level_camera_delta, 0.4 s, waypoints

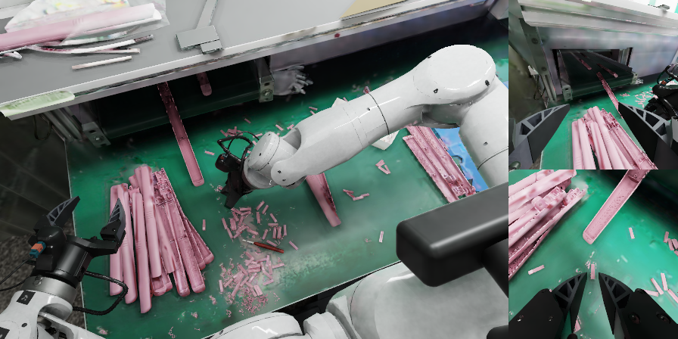R -62 761 341, -46 87 19, 38 0 92, 19. L -300 581 226, 8 29 95, 100 -2 -8, 90. Camera 796, 0 89 46, 100 0 0

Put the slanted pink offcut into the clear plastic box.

R487523505500500500500
